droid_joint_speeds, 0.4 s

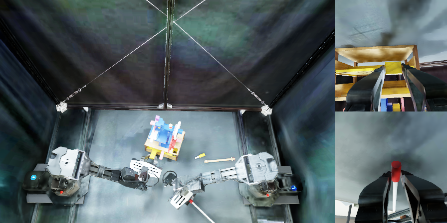R joints 5 20 13 11 71 44, -77 -122 42, -16 -26 -95, 73 -68 6, 13. L joints -4 18 28 61 52 60, 125 63 56, 67 -22 -71, 31 95 0, 24. Camera -214 21 1231, 45 -3 -89, 0 -100 3

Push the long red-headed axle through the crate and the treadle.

[-0.48, -0.31, 0.44, 0.36, -0.04, 0.74, 1.00, 0.00, 0.00, 0.00, 0.00, 0.00, 0.00, 0.79]
